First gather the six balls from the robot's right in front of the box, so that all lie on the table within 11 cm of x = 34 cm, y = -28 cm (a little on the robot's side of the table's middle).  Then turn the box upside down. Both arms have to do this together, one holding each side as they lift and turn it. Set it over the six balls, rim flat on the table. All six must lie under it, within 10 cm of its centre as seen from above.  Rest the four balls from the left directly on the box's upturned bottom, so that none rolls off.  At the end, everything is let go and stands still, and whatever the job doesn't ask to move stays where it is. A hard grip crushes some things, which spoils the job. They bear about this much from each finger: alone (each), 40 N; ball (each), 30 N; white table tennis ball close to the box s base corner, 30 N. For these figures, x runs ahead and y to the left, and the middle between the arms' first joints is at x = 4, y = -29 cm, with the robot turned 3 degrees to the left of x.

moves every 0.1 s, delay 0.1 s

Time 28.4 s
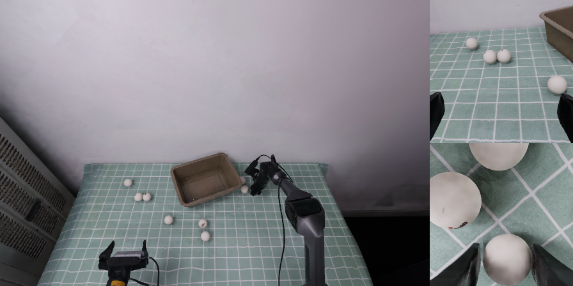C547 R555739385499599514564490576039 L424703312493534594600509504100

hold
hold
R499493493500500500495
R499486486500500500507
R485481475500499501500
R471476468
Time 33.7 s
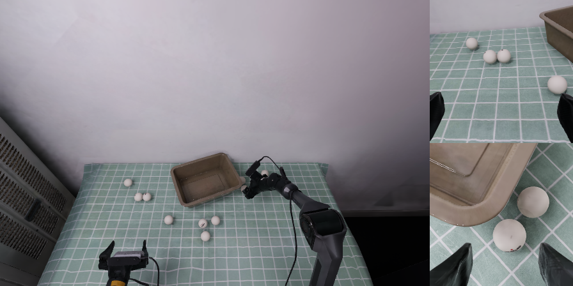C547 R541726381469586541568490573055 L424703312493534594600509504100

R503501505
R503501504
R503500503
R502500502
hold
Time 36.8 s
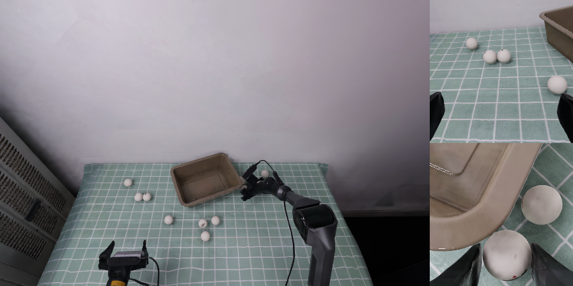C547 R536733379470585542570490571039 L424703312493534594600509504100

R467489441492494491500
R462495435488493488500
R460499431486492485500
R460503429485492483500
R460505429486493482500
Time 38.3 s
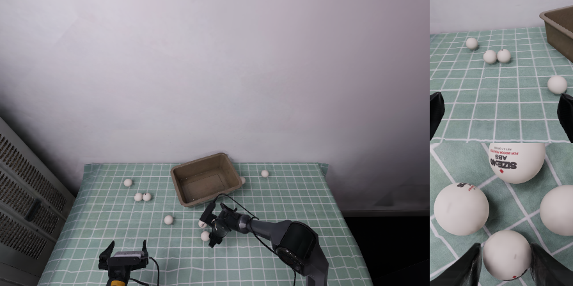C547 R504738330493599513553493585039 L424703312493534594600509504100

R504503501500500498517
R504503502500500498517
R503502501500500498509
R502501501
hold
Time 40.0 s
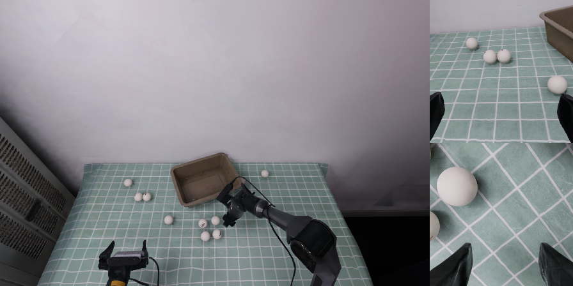C547 R525726350497598519565488575055 L424703312493534594600509504100

R550492567510517506500
R550495568510517506500
R550496568510517506500
R551495568510516506500
R552495568510516505500
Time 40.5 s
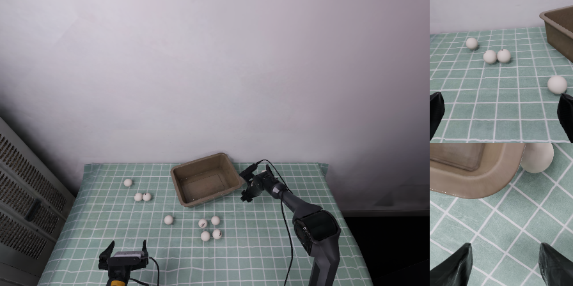C547 R547725377498595530582485554055 L424703312493534594600509504100

R552495568509515505500
R552495567509514504500
R544497556507510504500
R536499544504507503500
R520500525502503502500
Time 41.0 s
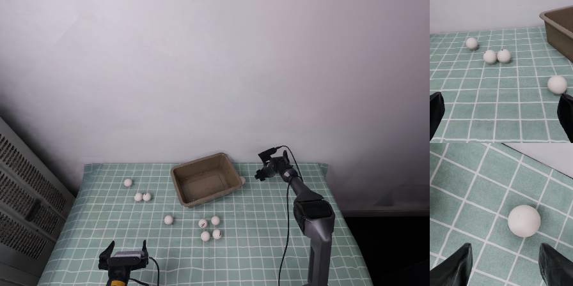C547 R567726403500592540591483537055 L424703312493534594600509504100

R508499511
R501497503
R499496502
R500496502
R500496502
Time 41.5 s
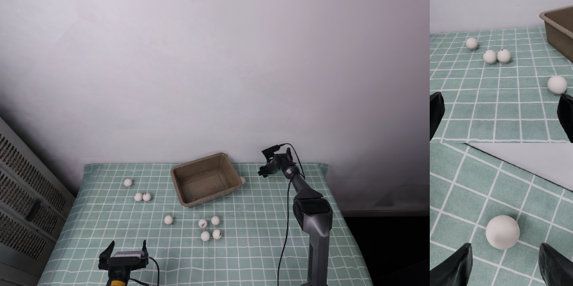C547 R569726405500592540592484536055 L424703312493534594600509504100

R500497502
R501498501
R501498501
R501498501
hold
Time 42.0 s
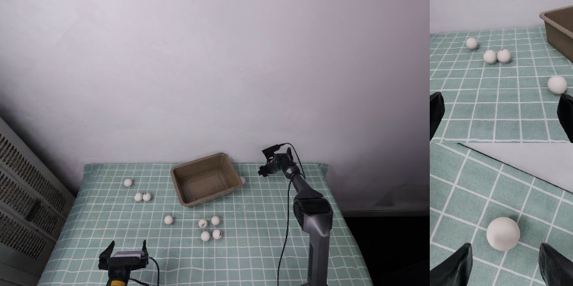C547 R569726406499591541592485536055 L424703312493534594600509504100

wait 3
R499510504
R498521508
R498531511
R498536512
R498528510
R498519508
R498508506
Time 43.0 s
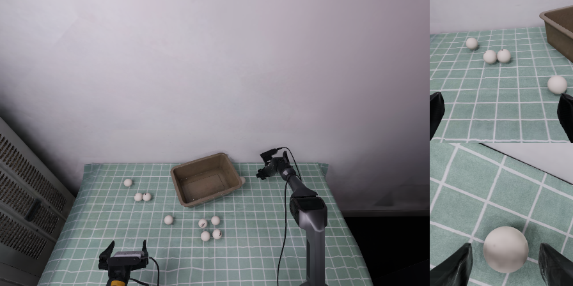C547 R569738408500592539592485536055 L424703312493534594600509504100

R498503505
R498502504
R498503503
R499503502501500500496
R498502502
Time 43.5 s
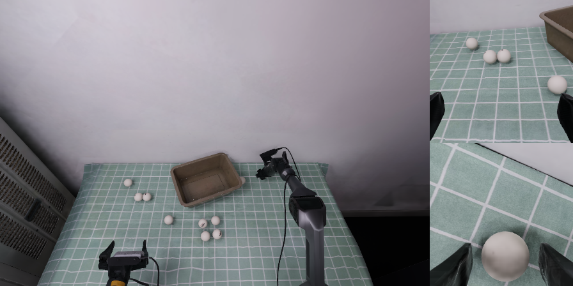C547 R569738409499592540592485536054 L424703312493534594600509504100

R498502502501500500488
R499502501500500500488
R499502501500500500489
R499501501500500500494
R499501500
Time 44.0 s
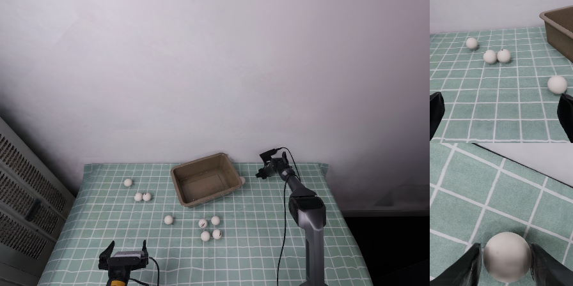C547 R569738410499591541592485536039 L424703312493534594600509504100

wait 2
R499501499500500500507
hold
R496494494
R494487488
R483482474499498500500
R473478464499495499500
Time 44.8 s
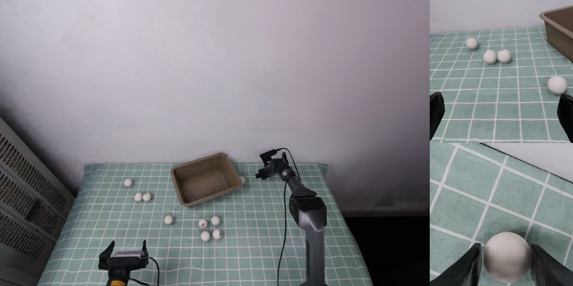C547 R567737406499592540592486536039 L424703312493534594600509504100

R460480452499488498500
R451484445499482497500
R447489441498476496500
R445493439497472495500
R445495439497470495500
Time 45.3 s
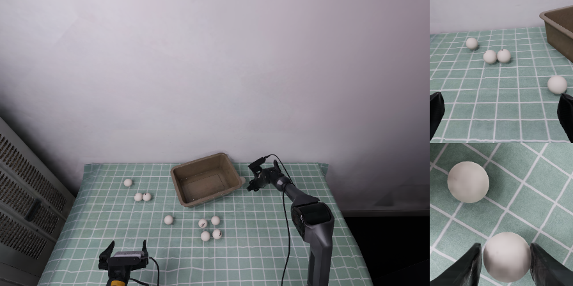C547 R548731383493593535580484558039 L424703312493534594600509504100

R444498439497470496500
R444501439497471496500
R444503439497472496500
R450507445498478497500
R457509452498482498500
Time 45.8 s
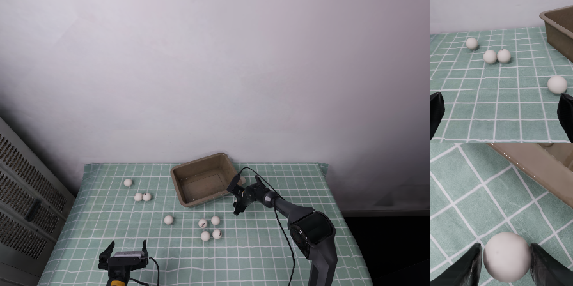C547 R524733358486596525549485586039 L424703312493534594600509504100

R469512466499489499500
R479514477500495500500
R490513488
R496513494
R500510497
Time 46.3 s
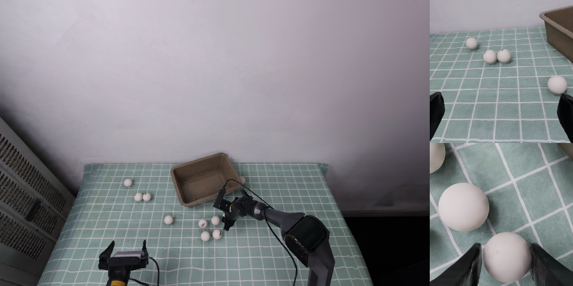C547 R514737349483596523541485590039 L424703312493534594600509504100

R502507498
R503505498
R503503498
R503503498499499498517
R503503497499499498517
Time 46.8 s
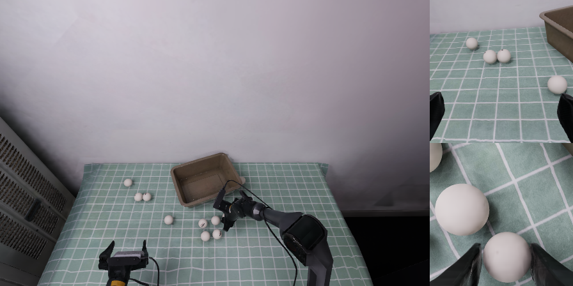C547 R514738349483596524541485590046 L424703312493534594600509504100

R503502497499499498509
R502501497
R502501498
R501501498
R501501498
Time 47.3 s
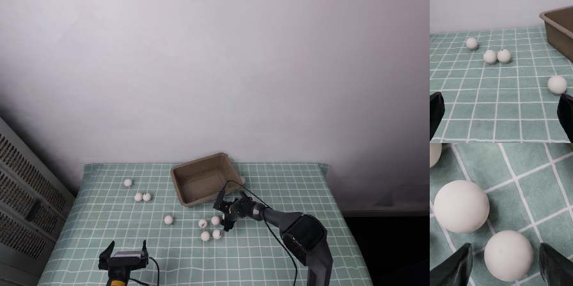C547 R515739349484596523540485590055 L424703312493534594600509504100

hold
hold
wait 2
R507489499
R513477497
R524467505501498501500
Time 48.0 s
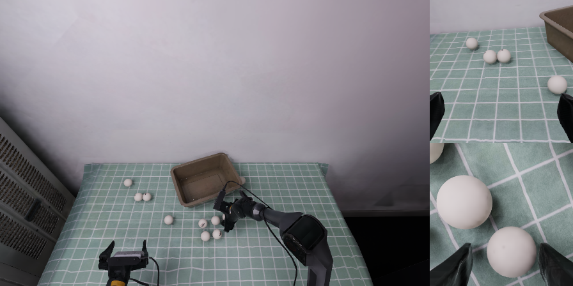C547 R516737347485596522540485591055 L424703312493534594600509504100

R533462516503496501500
R540467531504491502500
R541472542505488502500
R540478552507484503500
R538484556507482504500
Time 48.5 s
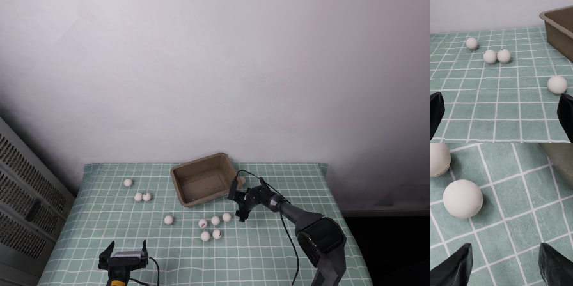C547 R532726359482595524528482594055 L424703312493534594600509504100

R536491561507479503500
R535494564507478503500
R522495568507479503500
R510495569507481503500
R491496554505486503500
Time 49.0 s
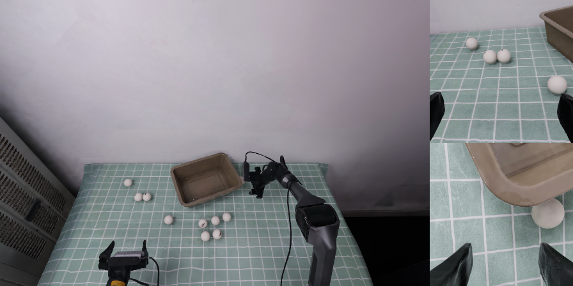C547 R544726387471593525501474597055 L424703312493534594600509504100

R479496539503490503500
R482496520502494503500
R488495508501497502500
R493494503
R496493503
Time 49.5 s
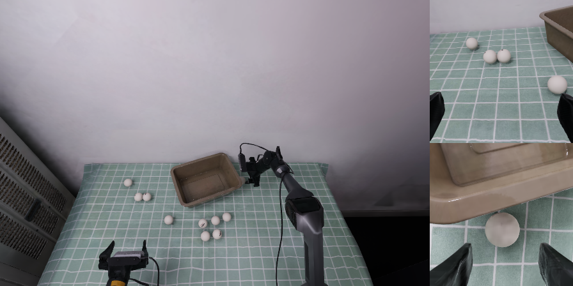C547 R540727396468592523493473596055 L424703312493534594600509504100

R497494503
R498494502
R498495502
R498496502
R499497501
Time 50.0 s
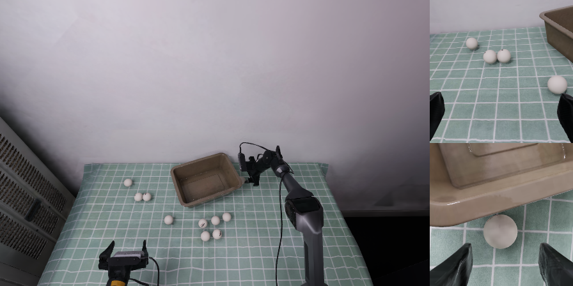C547 R540726397467591524493472596055 L424703312493534594600509504100

R499498500
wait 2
R497510501
R493522501
R491532502
R490539504
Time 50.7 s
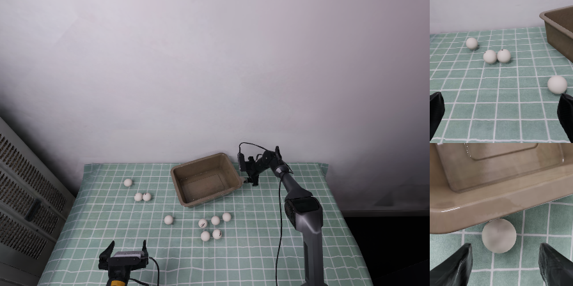C547 R538729397467591524493472596055 L424703312493534594600509504100

R493533504
R496524503
R498513503
R500507502
R500506501
